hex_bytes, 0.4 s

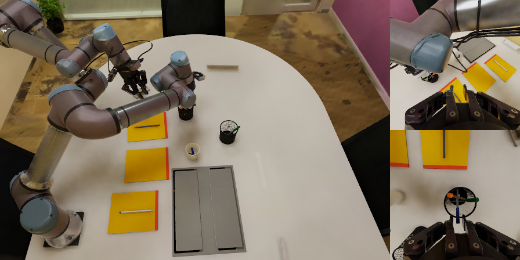R -10 1026 870, 20 98 3, -13 0 99, 26. L -238 857 771, 37 90 -24, -54 0 -84, 28. Camera 1142, 0 83 56, 100 0 0

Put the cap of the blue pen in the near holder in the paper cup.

8008017F48087E581EFE9800800800800800800AF7
